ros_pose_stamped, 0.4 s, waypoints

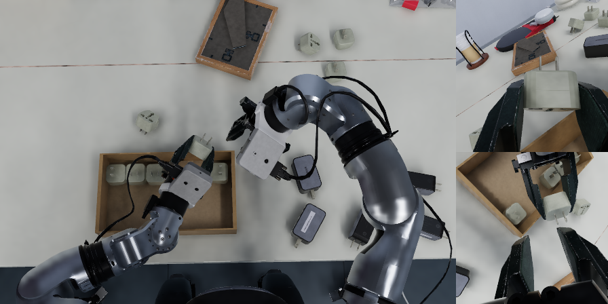R 315 -12 177, -6 54 -84, 41 78 47, 26. L 331 52 112, 91 -40 -13, -41 -82 -40, 36. Camera 54 11 917, 31 -1 -95, -2 -100 0
right_pose: {position: {x: 0.3154, y: -0.0118, z: 0.1769}, orientation: {x: -0.192, y: -0.940, z: -0.267, w: 0.087}}
right_gripper: {position: 0.0264}
left_pose: {position: {x: 0.3308, y: 0.0518, z: 0.1122}, orientation: {x: -0.689, y: 0.302, z: -0.659, w: 0.001}}
left_gripper: {position: 0.0357}

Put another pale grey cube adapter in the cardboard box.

right_pose: {position: {x: 0.3204, y: 0.0067, z: 0.1843}, orientation: {x: -0.192, y: -0.928, z: -0.294, w: 0.126}}
left_pose: {position: {x: 0.3145, y: 0.0544, z: 0.1281}, orientation: {x: -0.635, y: 0.339, z: -0.695, w: 0.000}}
left_gripper: {position: 0.0251}
